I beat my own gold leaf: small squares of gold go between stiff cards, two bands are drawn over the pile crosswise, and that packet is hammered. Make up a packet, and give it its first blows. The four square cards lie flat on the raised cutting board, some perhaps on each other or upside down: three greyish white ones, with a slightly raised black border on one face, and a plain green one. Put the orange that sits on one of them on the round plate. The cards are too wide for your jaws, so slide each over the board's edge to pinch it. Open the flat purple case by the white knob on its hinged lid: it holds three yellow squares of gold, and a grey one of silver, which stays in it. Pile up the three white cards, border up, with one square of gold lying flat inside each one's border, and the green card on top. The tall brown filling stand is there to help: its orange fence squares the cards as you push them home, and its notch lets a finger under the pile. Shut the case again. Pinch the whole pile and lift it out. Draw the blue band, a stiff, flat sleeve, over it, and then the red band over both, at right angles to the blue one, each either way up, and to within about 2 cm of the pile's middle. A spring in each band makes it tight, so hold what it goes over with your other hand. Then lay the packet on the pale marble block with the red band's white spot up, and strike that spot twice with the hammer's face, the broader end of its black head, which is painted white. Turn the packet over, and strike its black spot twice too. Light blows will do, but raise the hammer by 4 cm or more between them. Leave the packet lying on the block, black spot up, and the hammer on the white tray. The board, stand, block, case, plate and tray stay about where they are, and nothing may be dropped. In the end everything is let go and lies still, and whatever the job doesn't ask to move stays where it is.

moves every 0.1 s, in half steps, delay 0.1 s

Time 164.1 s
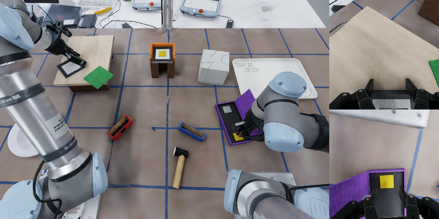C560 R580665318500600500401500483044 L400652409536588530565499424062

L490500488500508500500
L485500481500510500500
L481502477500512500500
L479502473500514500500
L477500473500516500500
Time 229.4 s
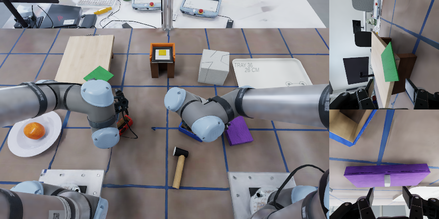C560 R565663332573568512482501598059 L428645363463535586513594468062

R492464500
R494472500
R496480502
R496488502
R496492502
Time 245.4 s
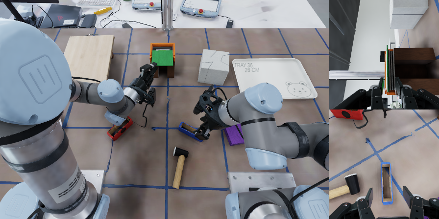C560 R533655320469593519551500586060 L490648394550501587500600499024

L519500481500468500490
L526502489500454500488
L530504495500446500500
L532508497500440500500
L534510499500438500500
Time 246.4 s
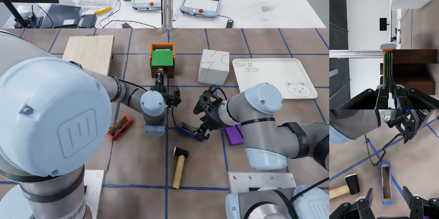C560 R533655320469593519551500586060 L497649392507501600500600499002

L507500526500492500498
L505500530
L503500530
L501500524
L499500524
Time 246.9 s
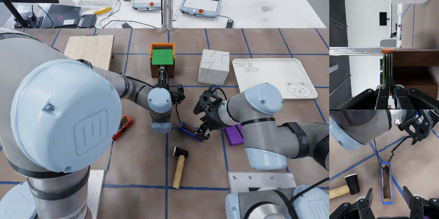C560 R533655320469593519551500586060 L498650396502501600500600499002

L501500524
L501498520
L501498520
L501498520
L501500516
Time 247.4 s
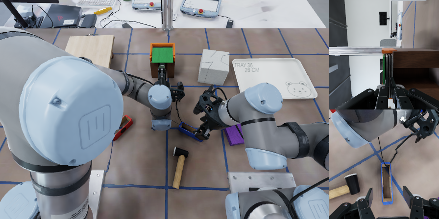C560 R533655320469593519551500586060 L498650399501501600500600499002

L501500516
L501500516
L502500512
L500498512
L500498512
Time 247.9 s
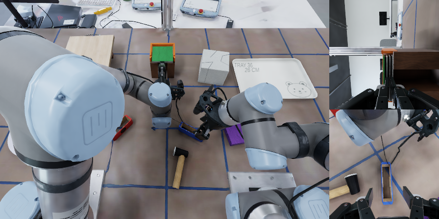C560 R533655320469593519551500586060 L498650401501501600500600499002

L500498510
L502498510
L502500510
L502500510
L502500508
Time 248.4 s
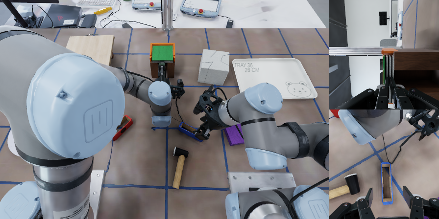C560 R533655320469593519551500586060 L498650402501501600500600499002

L500500506
L500500506
L500500502
L500498500
L500498496
L500498494
L500498492
L500498492
L500498490
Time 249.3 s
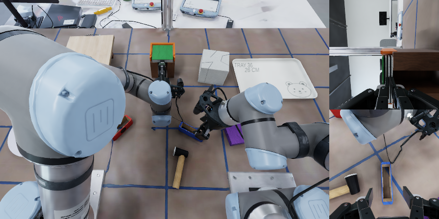C560 R533655320469593519551500586060 L498650403502501600500600499002

L500496490
L500496490
L500496488
L500496488
L502496490
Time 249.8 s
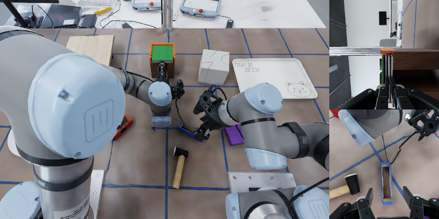C560 R533655320469593519551500586060 L498650402501501600500600499002

L502496492
L502494494
L502494494
L502494496
L500496496
L500496498
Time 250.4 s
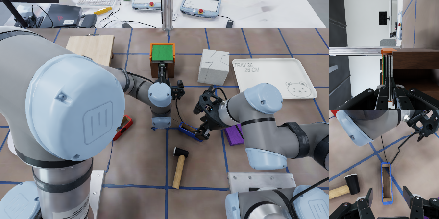C560 R533655320469593519551500586060 L498650401501501600500600499002

hold
hold
hold
hold
hold
L500502502500500500514
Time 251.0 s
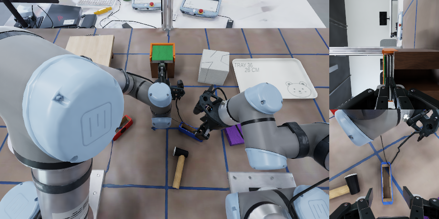C560 R533655320469593519551500586060 L498649401501501600500600499002

L500500504500500500506
L500500508500500500506
L500498512500500500506
L500500512
L500500512
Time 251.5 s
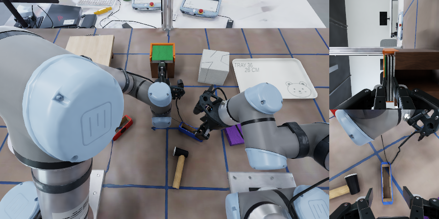C560 R533655320469593519551500586060 L498649401502500600500600500009

L500502510
L500504510
L500504510
L500504508
L500504508
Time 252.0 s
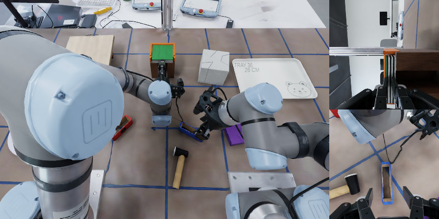C560 R533655320469593519551500586060 L498649403502500600500600500008

L500504506
L500504504
L500504502
L500504498
L498504496
L498504494
L498504492
L498504492
L500502492
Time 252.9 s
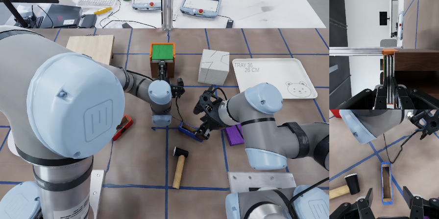C560 R533655320469593519551500586060 L498649403502501600500600499008

L500502492
L500500490
L500500490
L500500490
L500498492
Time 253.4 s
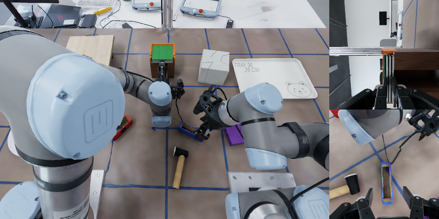C560 R533655320469593519551500586060 L498650402501501600500600499008

L500498492
L500496494
L500496496
L500496496
L502496498
L502496498
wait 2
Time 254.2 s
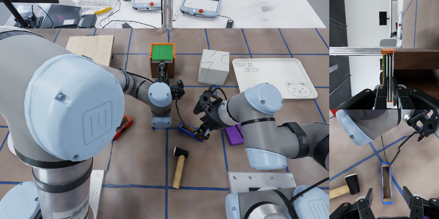C560 R533655320469593519551500586060 L498650401501501600500600499008

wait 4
R498504500
R498506500
R496514502
R496524502
R496532502
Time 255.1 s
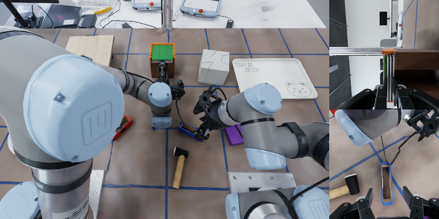C560 R532656320468593519551500586060 L498649401501501600500600499008

R496536502
R494540502
R494540502
R494542502
R494542504
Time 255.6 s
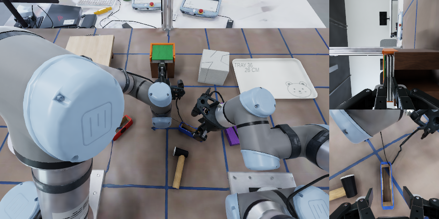C560 R532661321468593519551500586060 L498649401501501600500600499008

R494542504
R492542504
R492542504
R490542504
R490540504
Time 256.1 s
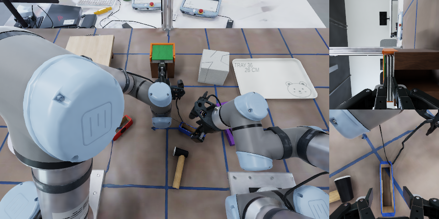C560 R530667322468593519551500586060 L498649401501501600500600499008

R488540506
R490534506
R490530504
R492524502
R494518502
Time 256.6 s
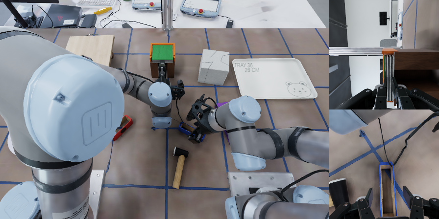C560 R529672323468593519551500586060 L498649401501501600500600499008

R498512500
R498508500
R500504500500498500460
R500502498500498500460
R500502498500498500460
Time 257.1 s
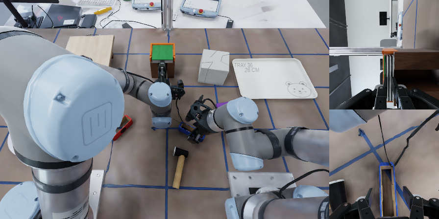C560 R528674323468593519551500586060 L498649401501501600500600499008

hold
R500500500500500500460
R500500500500500500462
R500500500500500500470
R500500500500500500470
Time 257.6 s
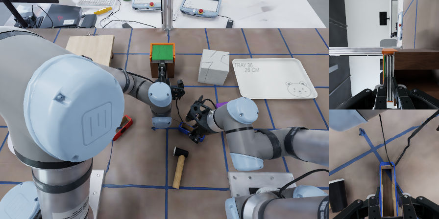C560 R528674323468593519551500586031 L498649401501501600500600499008

R500500500500500500470
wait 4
R500496500
R500492500
R500484500
R500474500
R500464502
R500458502
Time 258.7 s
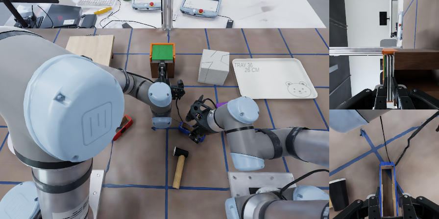C560 R528673322468593519551500586031 L498649401501501600500600499008

R500456502
R500456502
R500462502
R500468502
R500478502
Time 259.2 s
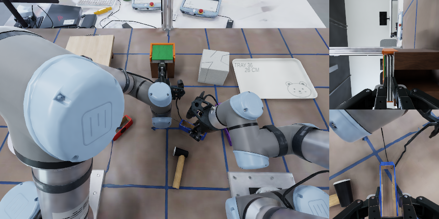C560 R528667322468593519551500586031 L498649401501501600500600499008

R500486502
R500492502
R500494502
R500496502
R500496502
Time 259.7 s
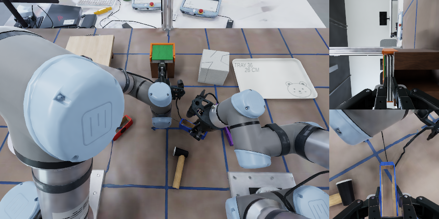C560 R528665322468593519551500586031 L498649401501501600500600499008

hold
hold
hold
hold
L500500500500500500534
L500500500500500500534
